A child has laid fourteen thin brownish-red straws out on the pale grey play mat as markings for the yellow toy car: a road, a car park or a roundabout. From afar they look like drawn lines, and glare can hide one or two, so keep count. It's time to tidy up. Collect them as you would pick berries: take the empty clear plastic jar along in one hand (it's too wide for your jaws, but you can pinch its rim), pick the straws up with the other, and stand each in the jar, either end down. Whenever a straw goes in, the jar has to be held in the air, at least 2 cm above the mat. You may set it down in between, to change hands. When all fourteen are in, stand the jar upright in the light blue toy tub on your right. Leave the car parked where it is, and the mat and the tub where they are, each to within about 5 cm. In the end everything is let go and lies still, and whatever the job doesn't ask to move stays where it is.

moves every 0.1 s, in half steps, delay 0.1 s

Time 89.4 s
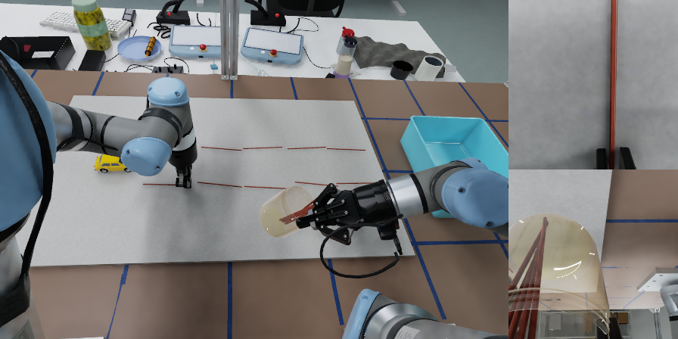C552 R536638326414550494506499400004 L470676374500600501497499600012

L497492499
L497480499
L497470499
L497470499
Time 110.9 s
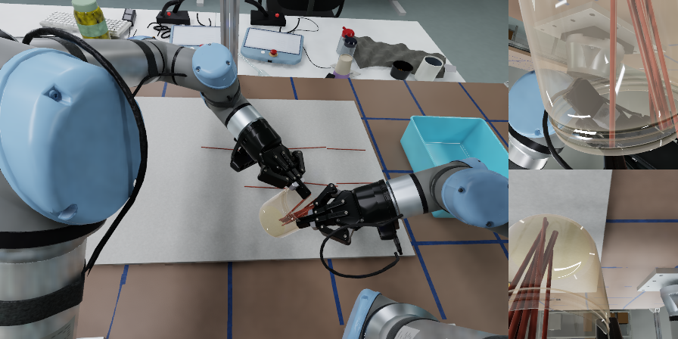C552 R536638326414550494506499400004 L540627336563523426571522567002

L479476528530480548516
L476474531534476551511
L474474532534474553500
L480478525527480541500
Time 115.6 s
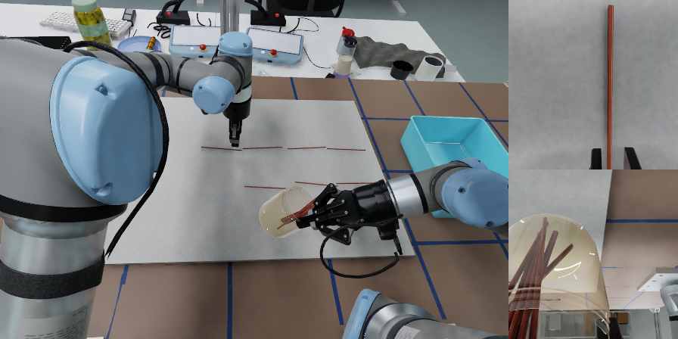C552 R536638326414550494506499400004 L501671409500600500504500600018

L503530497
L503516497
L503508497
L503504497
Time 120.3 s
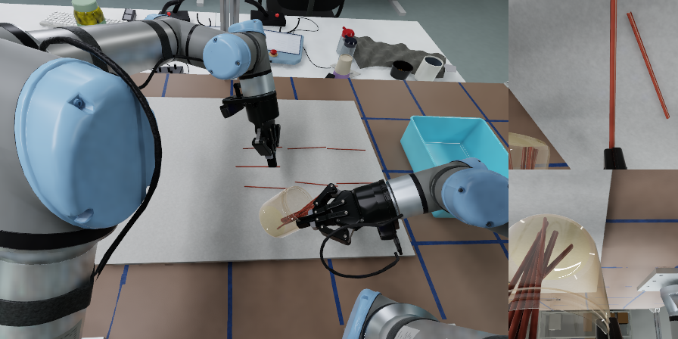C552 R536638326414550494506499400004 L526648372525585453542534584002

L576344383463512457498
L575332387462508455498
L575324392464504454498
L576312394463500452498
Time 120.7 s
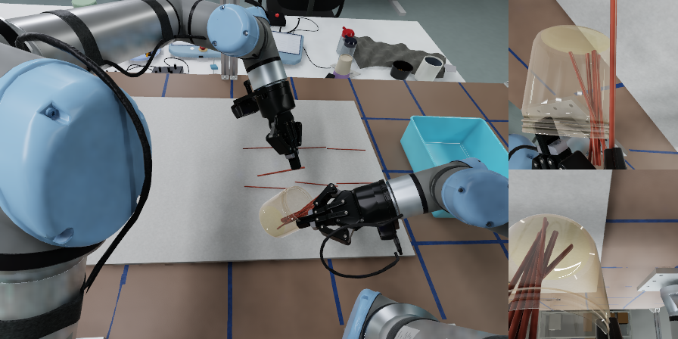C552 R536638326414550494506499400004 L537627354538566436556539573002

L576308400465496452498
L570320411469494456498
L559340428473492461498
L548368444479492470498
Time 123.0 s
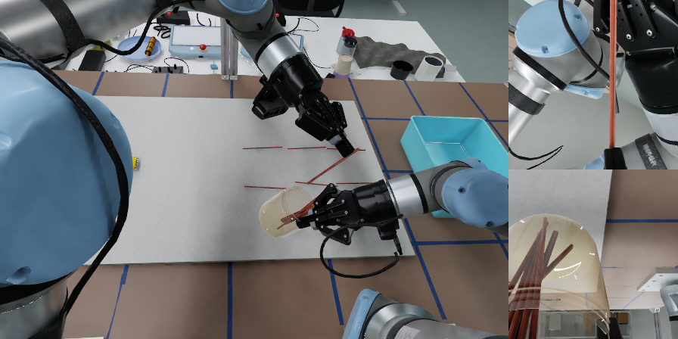C552 R536638326414550494506499400004 L550596336558534426567533567002

L432710497497498467498
L442676491497498471498
L459622489498498479498
L475576491497498488498
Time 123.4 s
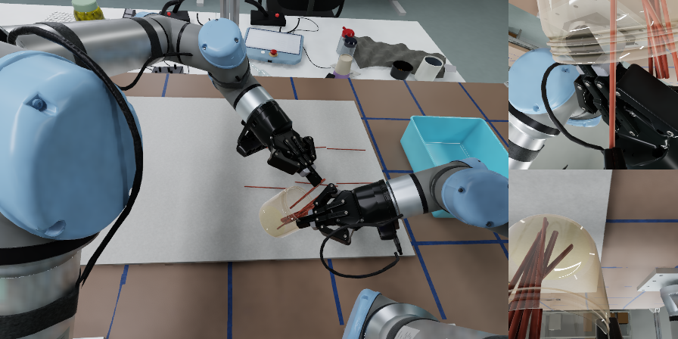C552 R536638326414550494506499400004 L543619337562525426570525567002

L487542494500500494498
L493522499
L497512499
L497508499
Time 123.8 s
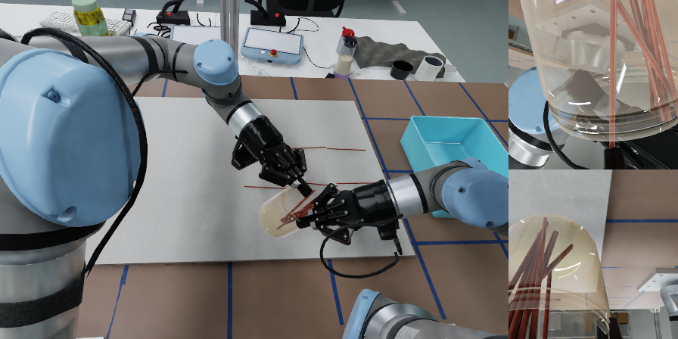C552 R536638326414550494506499400004 L540625336563523426571522567002

L498506501
L500504500
hold
hold
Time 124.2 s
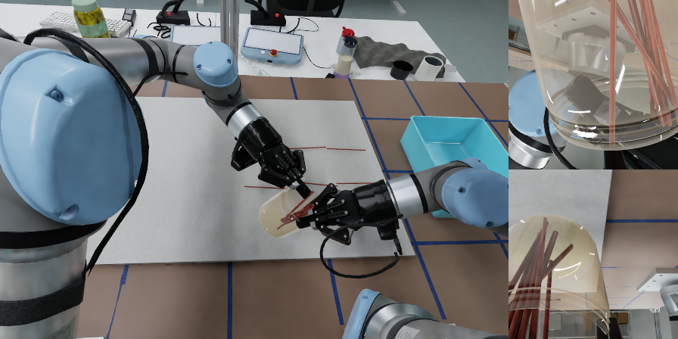C552 R536638326414550494506499400004 L540626336563522426571522567002

hold
hold
L494492507509512494516
L486486514520524490516
L480480519528536484516
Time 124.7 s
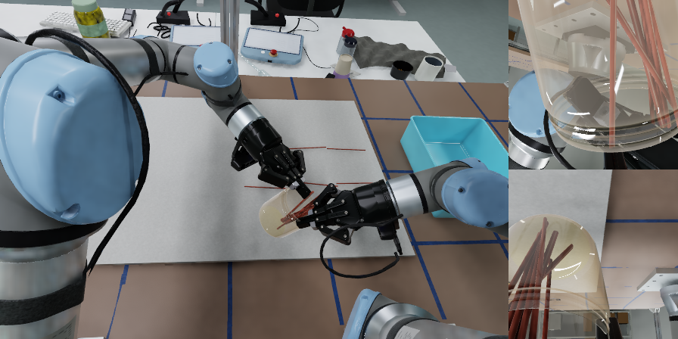C552 R536638326414550494506499400004 L540626336562523425572521566002

L477476522534546482516
L474474526537550480511
L472474527539552480500
L473474528539552480500
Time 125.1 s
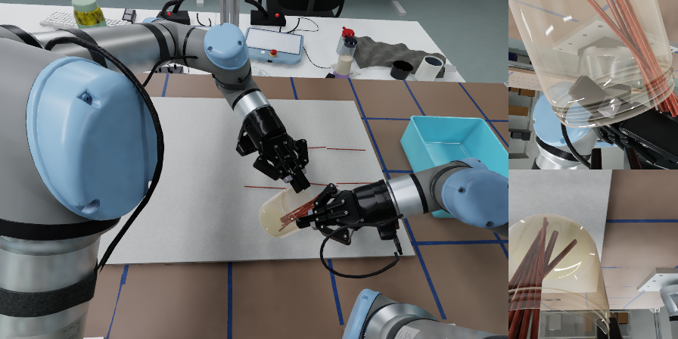C552 R536638326414550494506499400004 L538624339552528420582510557018

L473474528541554479500
L479480522530540483500
L486486514521528489500
L492492507510516494500
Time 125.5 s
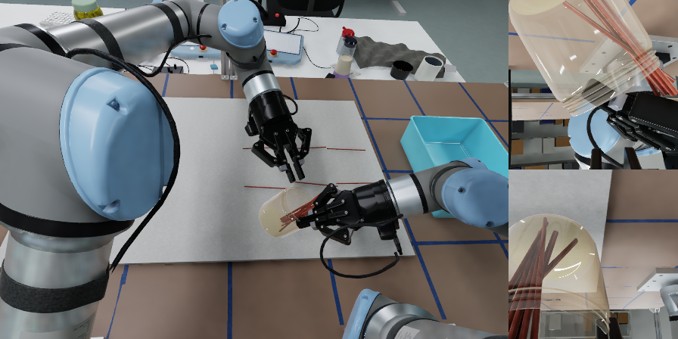C552 R536638326414550494506499400004 L534621342536539415593493536018

L497494503505508496500
hold
hold
hold
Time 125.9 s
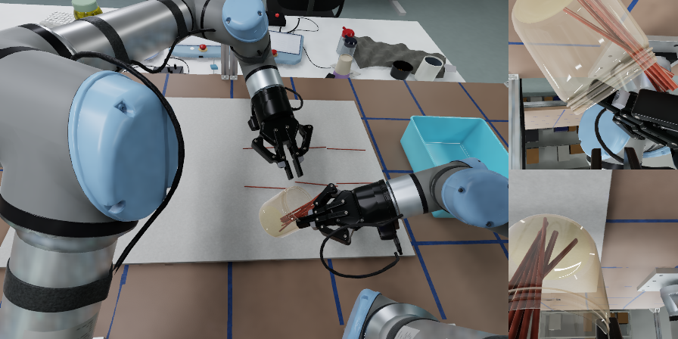C552 R536638326414550494506499400004 L533620343533541415594490531018

hold
L499506503504502498500
L498520512512510493500
L500544526526520483500
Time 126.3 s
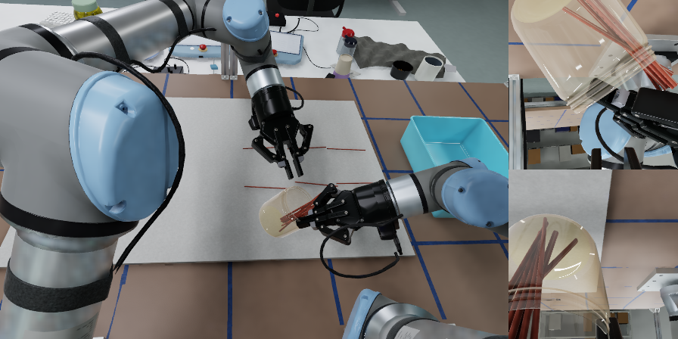C552 R536638326414550494506499400004 L533620343532541415595489531018

L499572546541534473500
L502598568556548462500
L505622593569564452500
L510638619580576448500
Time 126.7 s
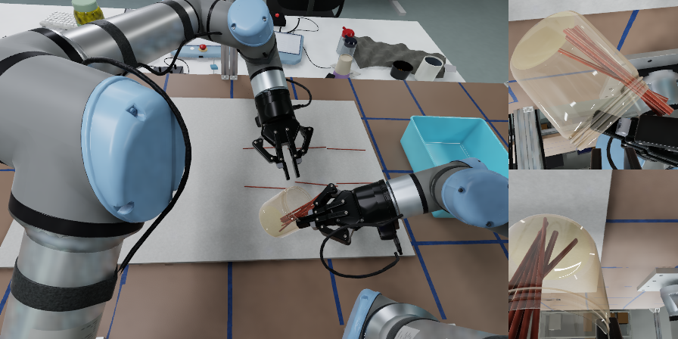C552 R536638326414550494506499400004 L533628348526551418596476516018

L516648647588588445500
L524650670593598447500
L534644689596606450500
L541632701597610456500
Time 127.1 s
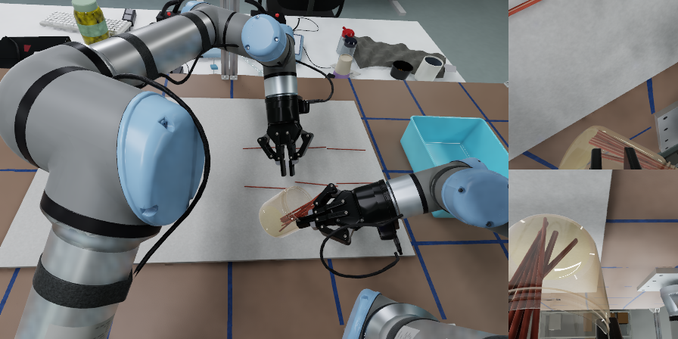C552 R536638326414550494506499400004 L534643361516570431588458478018

L548614709595610463500
L552594708590606472500
L553572701585598481500
L553552684576588486500
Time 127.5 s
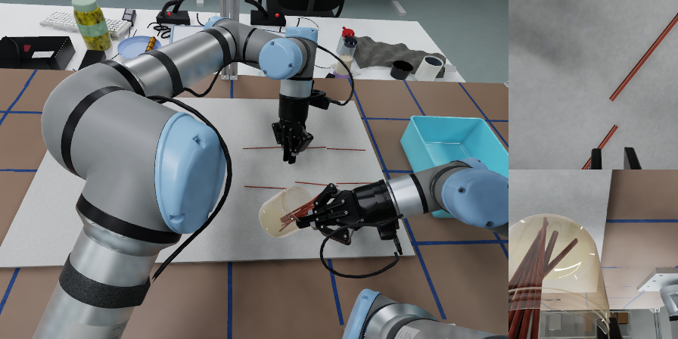C552 R536638326414550494506499400004 L540660388504593463553467422018

L548534660568576492500
L540520631555560497500
L529510594540544499500
L520506561526528500500
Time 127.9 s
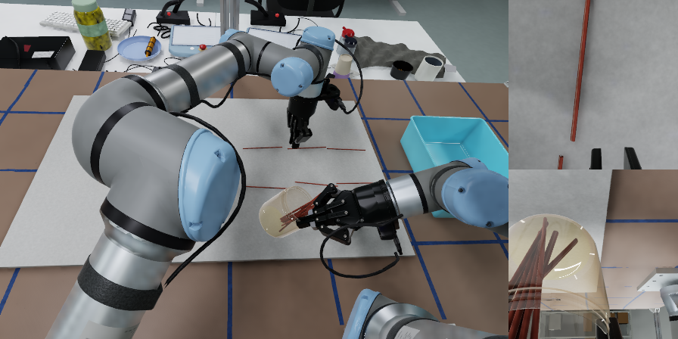C552 R536638326414550494506499400004 L546665408501600491522491403018

L512502534515516500500
L505502517509508501500
L504502509
L502502504
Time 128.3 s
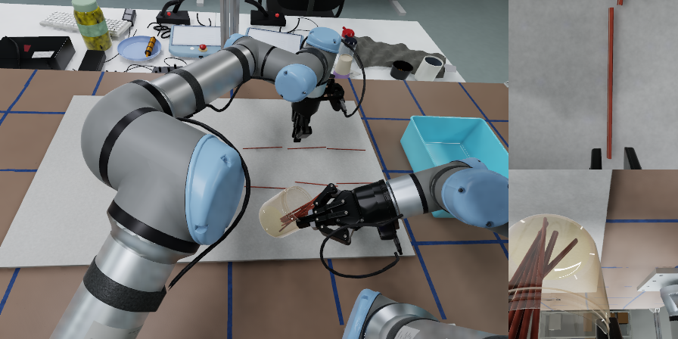C552 R536638326414550494506499400004 L547666413500600499513499401018

hold
hold
hold
hold
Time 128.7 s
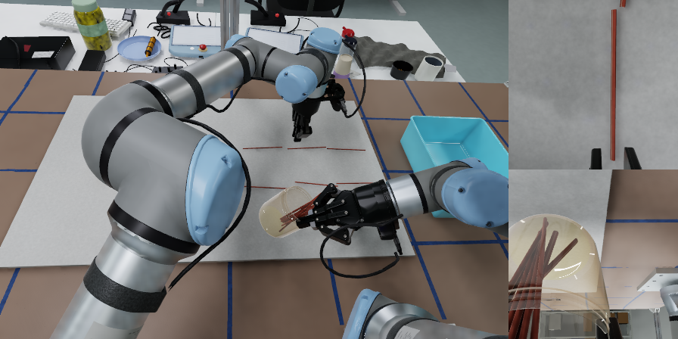C552 R536638326414550494506499400004 L548666414500600500513500401018

hold
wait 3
L493518499
L478558494
L471578492
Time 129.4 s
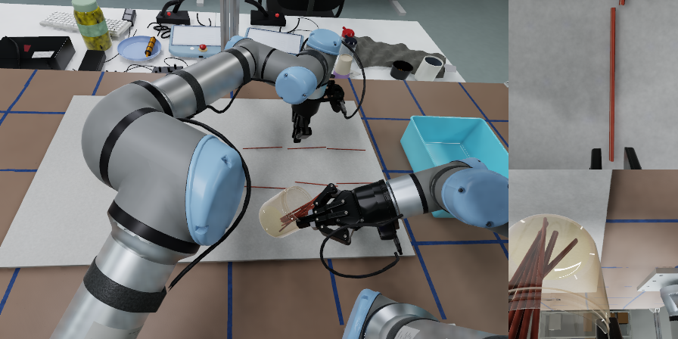C552 R536638326414550494506499400004 L547667413500600500513500401018

L474566493
L480546498
L488524498
L494510500
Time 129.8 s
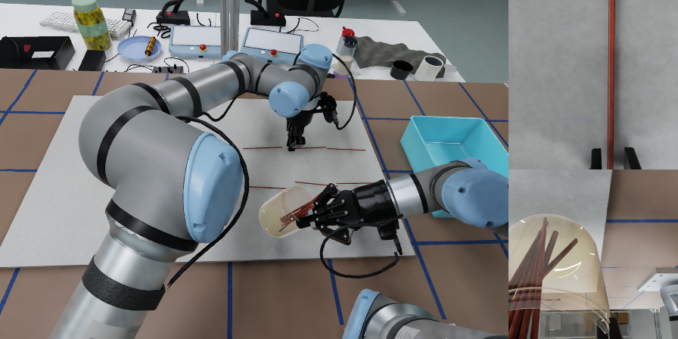C552 R536638326414550494506499400004 L545675412500600500513500401018

L496502502
hold
hold
hold
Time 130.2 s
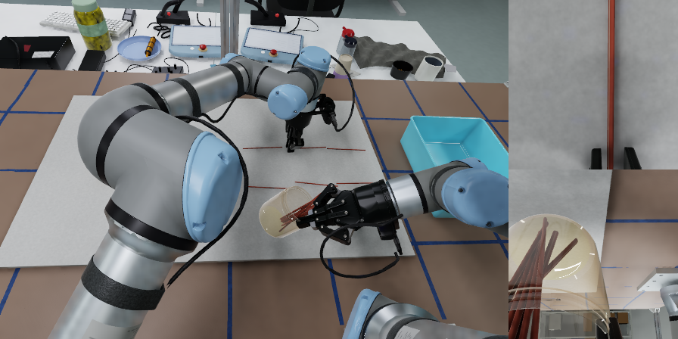C552 R536638326414550494506499400004 L544676412500600500513500401018

hold
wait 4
L502500499500500500483
L502500499500500500483
L502500499500500500483
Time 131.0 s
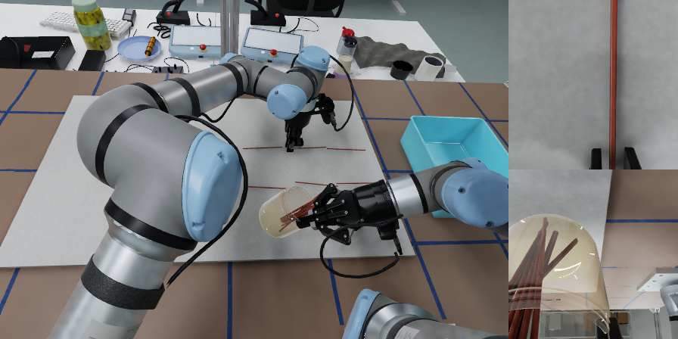C552 R536638326414550494506499400004 L544676412500600500513500401018

hold
L502500499500500500489
hold
L500490500
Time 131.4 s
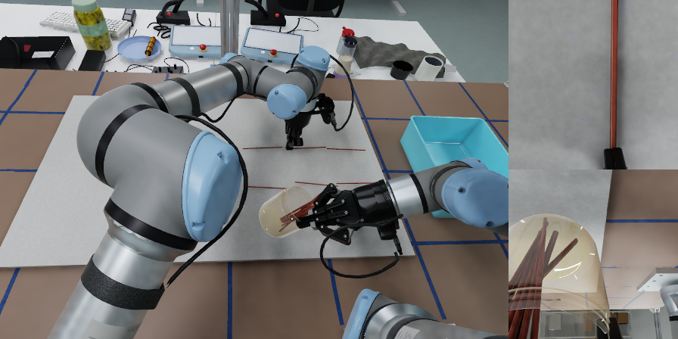C552 R536638326414550494506499400004 L544676412500600500513500401002

L500478500
L500480500
L500480500
L500486500
L500492500
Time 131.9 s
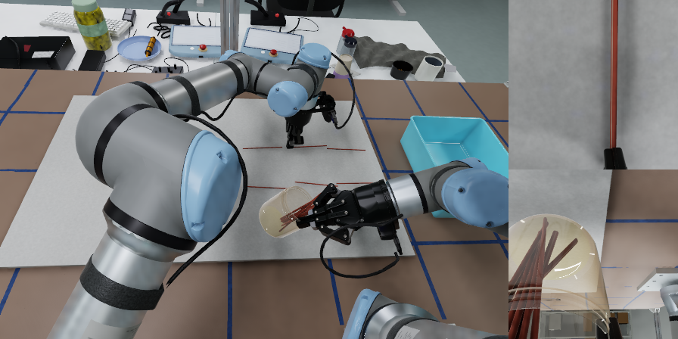C552 R536638326414550494506499400004 L544674412500600500513500401002

L500496500
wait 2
L499498498497498499498
L500494489495492498498
L502490478490484496498
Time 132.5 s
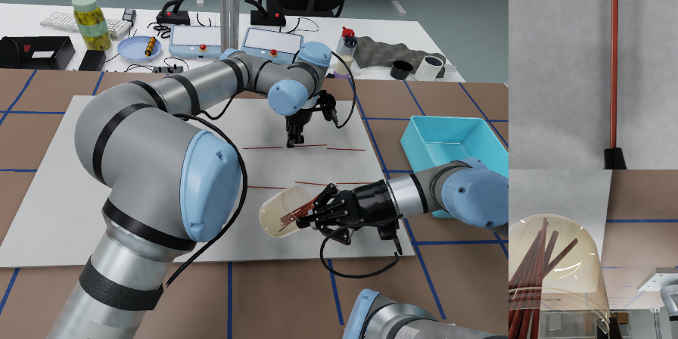C552 R536638326414550494506499400004 L544673412500600500513500401002

L501482461485474495498
L502474445478464494498
L502466426472454494498
L504458408463442494498
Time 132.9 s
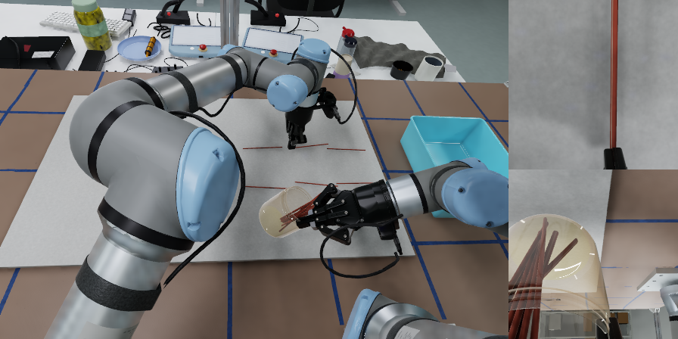C552 R536638326414550494506499400004 L545671408502600494522494403002

L504446393457432496498
L504434377450424499498
L506420366444416501498
L507406357438410506498
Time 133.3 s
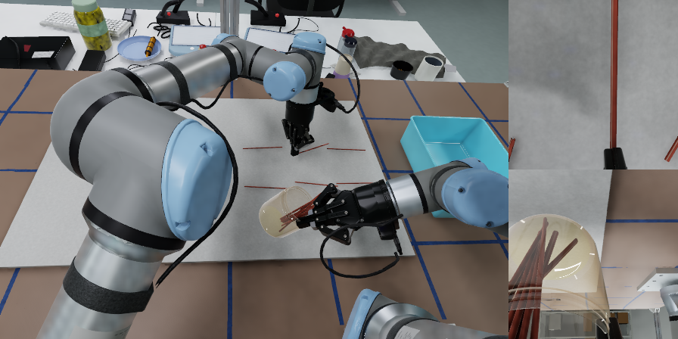C552 R536638326414550494506499400004 L545665396508597479547478415002

L509394352433404510498
L509382347429400516498
L511370347425398522498
L512360348421398528498
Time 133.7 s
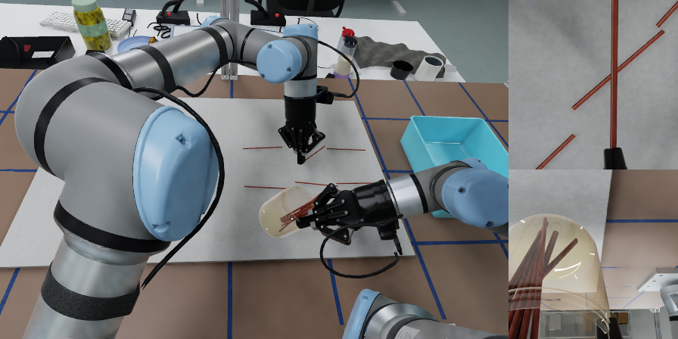C552 R536638326414550494506499400004 L546654380516591461572462442002

L513352352417398534498
L514348360414400539498
L516344368413402542498
L516344379412408544498
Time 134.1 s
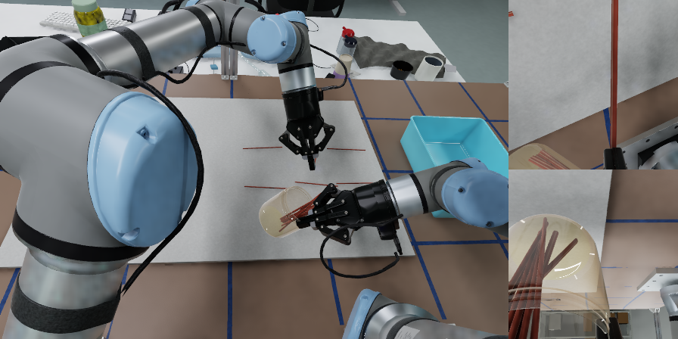C552 R536638326414550494506499400004 L548635360529575440593462498002

L517346392413412546498
L517352404415420545498
L516360418417426545498
L516370429422434542498
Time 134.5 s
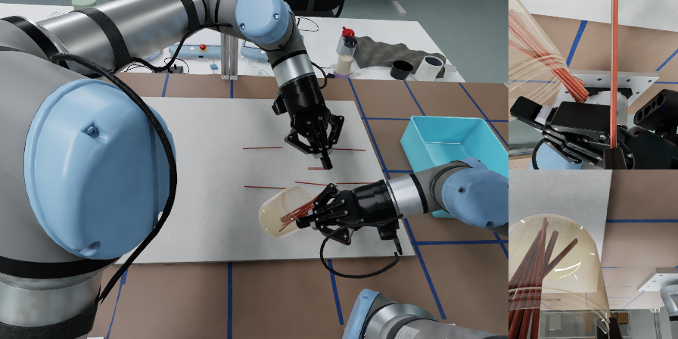C552 R536638326414550494506499400004 L550618348540559430591483538002

L515382440428442540498
L513398452437450536498
L510414461446458531498
L508432473456468524498
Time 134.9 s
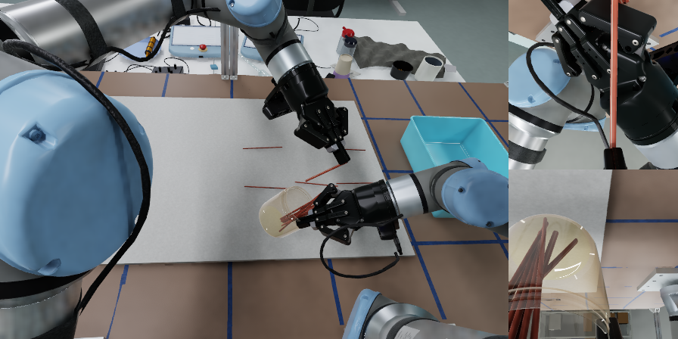C552 R536638326414550494506499400004 L552601338552543426576518563002

L505452481468476517498
L504472490479486511498
L502486495488492507498
L499494498493496503498
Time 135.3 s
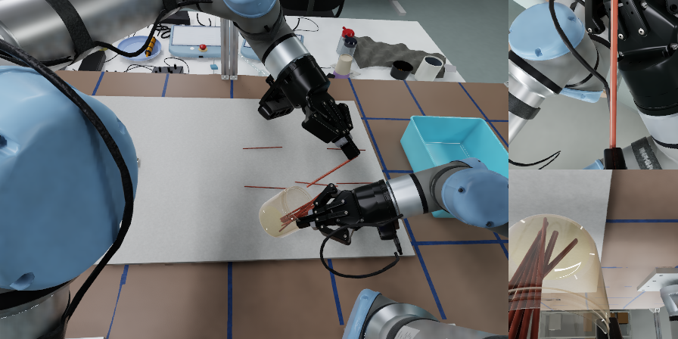C552 R536638326414550494506499400004 L553594336556537426567533567002

hold
hold
hold
hold
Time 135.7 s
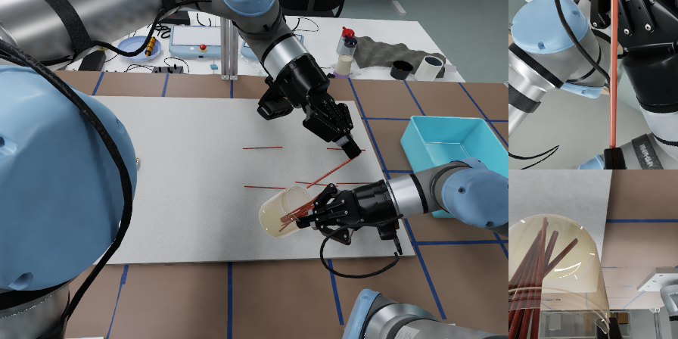C552 R536638326414550494506499400004 L553593335557535426565536567002

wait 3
L496518502
L482558509501502491498
L464610512500502483498
L443658514498502473498
L429688507497500467498
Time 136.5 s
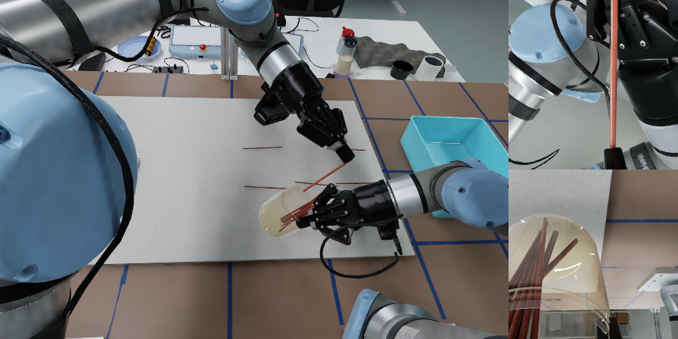C552 R536638326414550494506499400004 L552597336558534426566534567002

L426686500499498466498
L437654493499498470498
L454606493500498478498
L472564494499498487498
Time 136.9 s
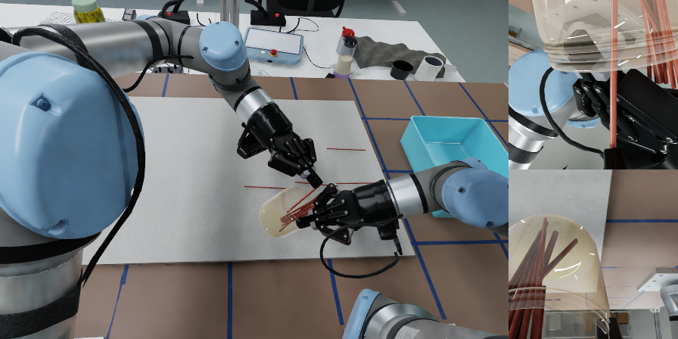C552 R536638326414550494506499400004 L543620337562525425570525567002

L485534495500500494498
L493518499
L497510499
L500506500
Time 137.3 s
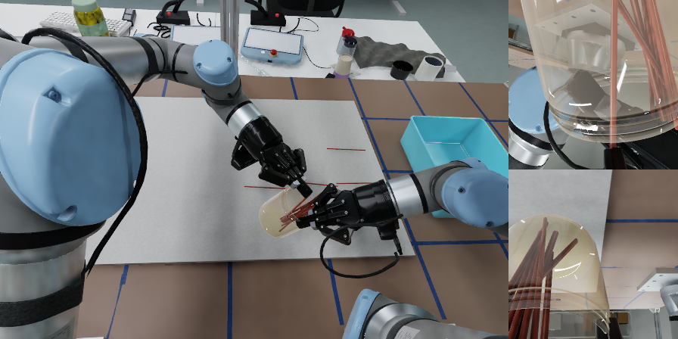C552 R536638326414550494506499400004 L540625336563522426571522567002

L500504500
hold
hold
hold
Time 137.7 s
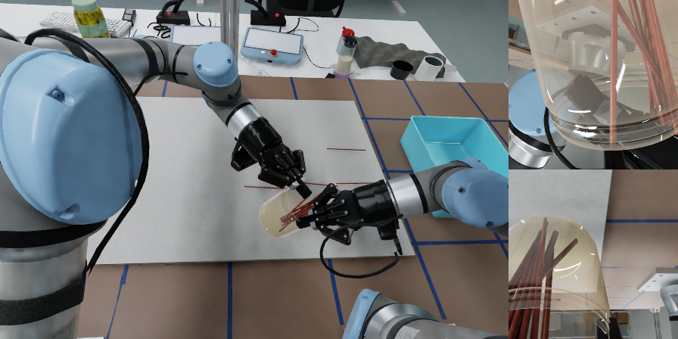C552 R536638326414550494506499400004 L540626336563522425571522567002

L494492507510510494516
L488486513523520488516
L482480520534530482516
L477476524543536478516
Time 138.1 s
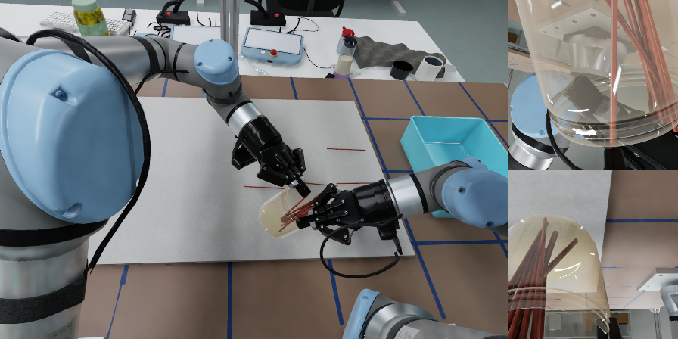C552 R536638326414550494506499400004 L539626337561524424574518565004

L476474527546540475511
L475474528548542474500
L473474528548544474500
L473474528548544474500
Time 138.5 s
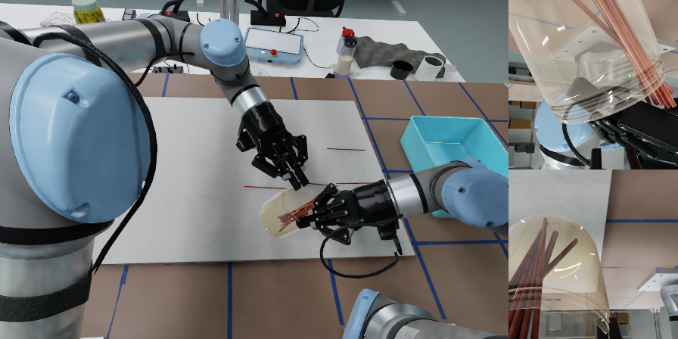C552 R536638326414550494506499400004 L537623340551533421584499554018

L479480522536534481500
L486484514525522488500
L492490507514512492500
L497494503507506495500
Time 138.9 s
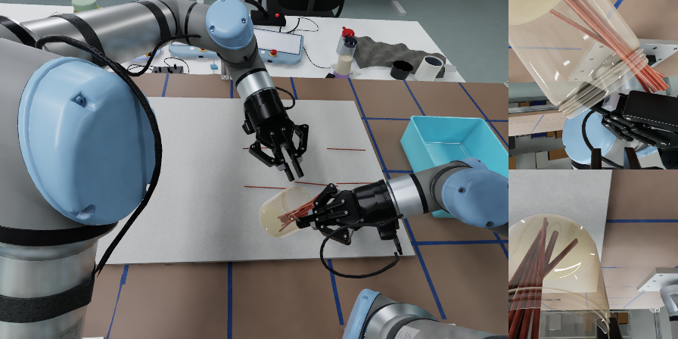C552 R536638326414550494506499400004 L534621343543541420590485540018

L501496502
L501496502
hold
hold
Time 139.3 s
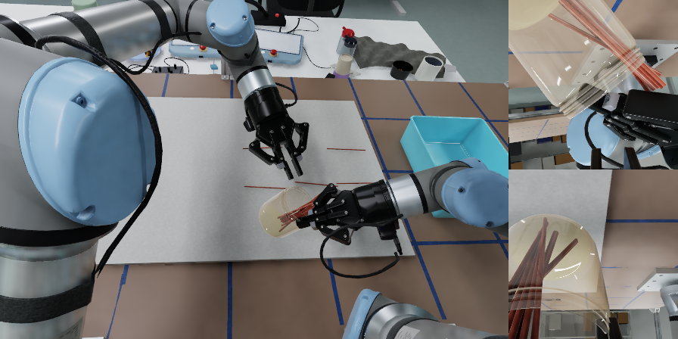C552 R536638326414550494506499400004 L534620343542543420591482538018

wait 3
L502506504504502498500
L506520515512506493500
L514540533526514483500
L523566556544526469500
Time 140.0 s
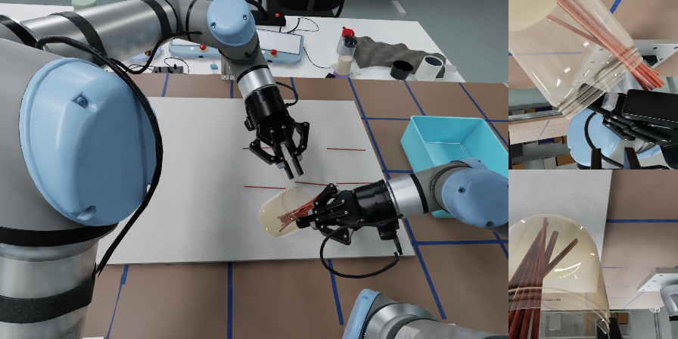C552 R536638326414550494506499400004 L534621344541543420591480536018

L535590581561536458500
L545612605576548448500
L557626630591560442500
L570636651602570437500
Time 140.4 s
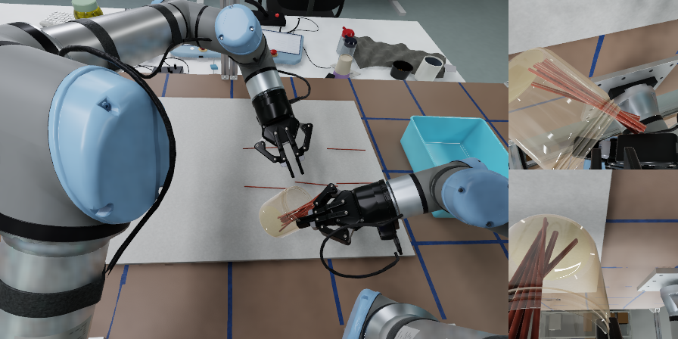C552 R536638326414550494506499400004 L537629350539553424590463521018

L580638670609580434500
L592636685616586436500
L601626694620592438500
L606612697620594445500
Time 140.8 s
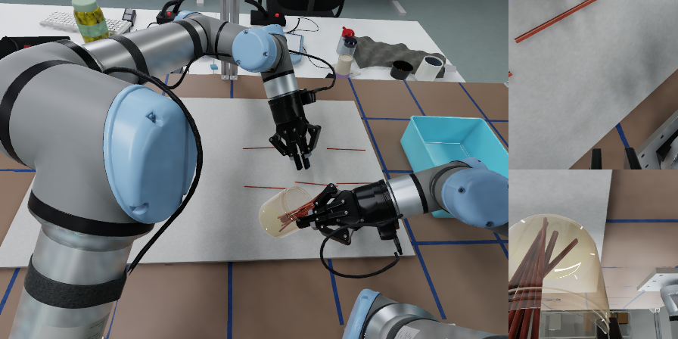C552 R536638326414550494506499400004 L547647372536574443573440467018

L609596693619592452500
L608578685615588458500
L602560670607582465500
L594542652599574473500
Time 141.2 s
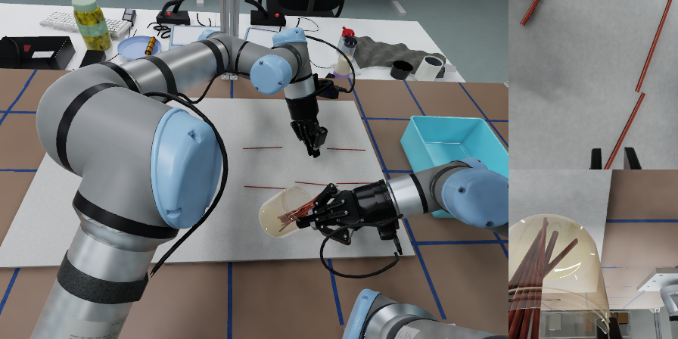C552 R536638326414550494506499400004 L559660395537588471538457418018

L582528628587564480500
L567518602572552486500
L550510575553538492500
L532506547533524495500
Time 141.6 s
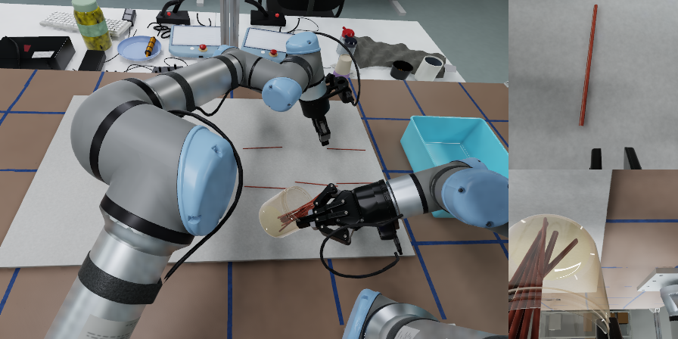C552 R536638326414550494506499400004 L569664411541591493510488401018

L518502527518512497500
L510502515510506498500
L505500507
L502500504
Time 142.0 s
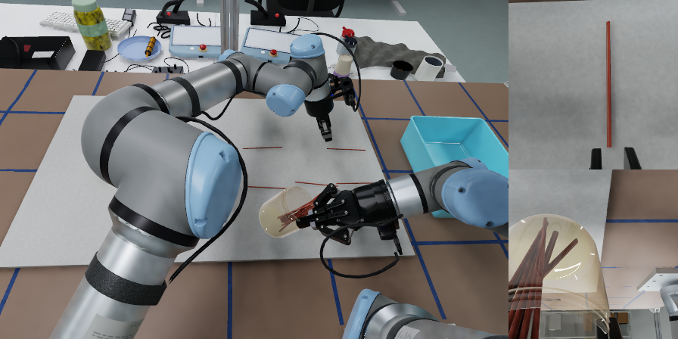C552 R536638326414550494506499400004 L572664415542591500502499400018

hold
hold
hold
hold
